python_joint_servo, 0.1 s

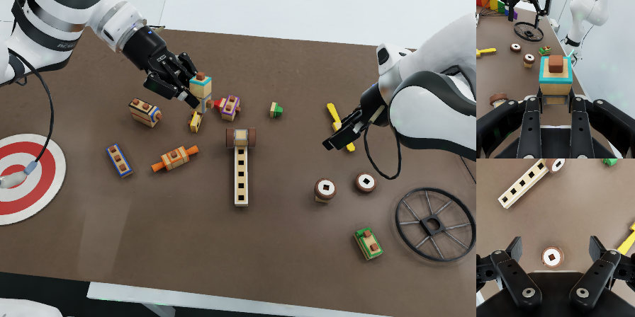R joints 58 -20 -34 -137 13 135 -37, 441 -146 198, 5 43 -90, 83 -52 -20, 81. L joints -3 7 -8 -108 -55 82 99, 455 141 268, -46 -77 -44, -87 31 38, 32. Camera -7 8 859, 49 6 -87, 10 -99 -1
right.servo_j([1.006, -0.351, -0.588, -2.383, 0.226, 2.349, -0.642])
right.gripper.move(0.081)
left.servo_j([-0.052, 0.120, -0.145, -1.888, -0.964, 1.424, 1.723])
left.gripper.move(0.032)

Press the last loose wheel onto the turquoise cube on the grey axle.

right.servo_j([0.946, -0.338, -0.556, -2.422, 0.125, 2.338, -0.561])
left.gripper.move(0.000)
